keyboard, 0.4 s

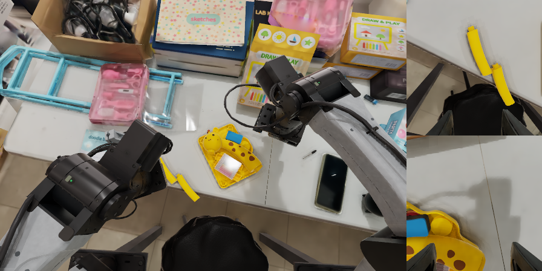R 191 537 170, 9 99 6, 91 -6 -41, 61. L -122 489 47, 2 99 17, 95 -7 31, 40. Camera 659, 1 96 28, 100 -1 0

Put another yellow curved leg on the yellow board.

R> d94 r9 s42 k4 j2 x1 L> d60 f67 s16 k7 q11 x2
